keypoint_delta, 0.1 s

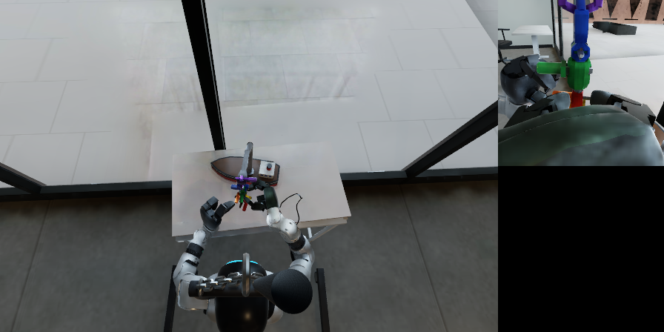R 3 870 292, -96 12 23, 23 -3 97, 23, tips -29 70 132, -24 95 129, -57 44 58. L -54 888 261, 83 -8 54, -2 -99 -12, 21, tips 23 63 121, 22 87 124, 50 34 46. Camera 1100, 1 91 42, 100 -1 0

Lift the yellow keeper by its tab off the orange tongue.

R507500498499498492501498504i500499500 L496501498498489501500503502t500501500i500500500
